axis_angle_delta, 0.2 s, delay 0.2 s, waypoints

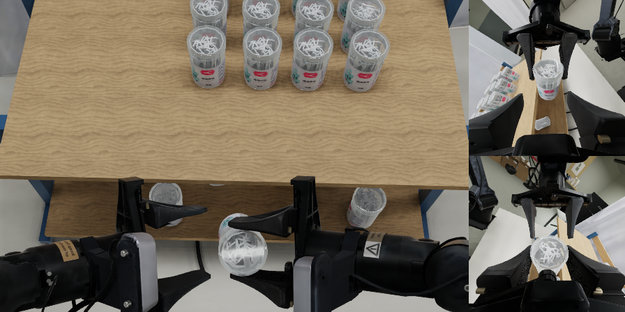R 202 0 381, 28 88 -38, 81 0 58, 51. L 210 54 379, 32 -84 -44, -81 0 -59, 66. Camera 5 20 989, 45 -2 -89, -5 -100 0

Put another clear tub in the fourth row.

right position: -0.3 0.1 0.7; rotation: 0.75 -0.27 0.61 1.4; gripper: 1.0
left position: 0.0 0.1 -0.2; rotation: 0.77 -0.11 0.63 0.9; gripper: 6.7
